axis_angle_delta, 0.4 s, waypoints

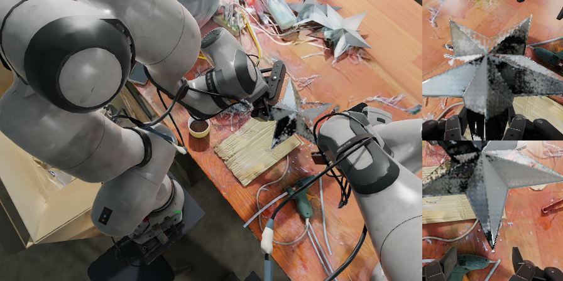R 455 -2 179, 6 30 -95, 98 -20 -1, 76. L 444 192 152, 33 -49 -80, -85 -52 -3, 54. Camera 35 28 966, 22 25 -94, 75 -66 0

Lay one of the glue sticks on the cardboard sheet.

right position: -5.7 -11.0 -7.7; rotation: -0.45 0.19 -0.87 24.0; gripper: 2.9
left position: -6.9 13.2 2.0; rotation: 0.20 0.24 0.95 10.3; gripper: 1.4
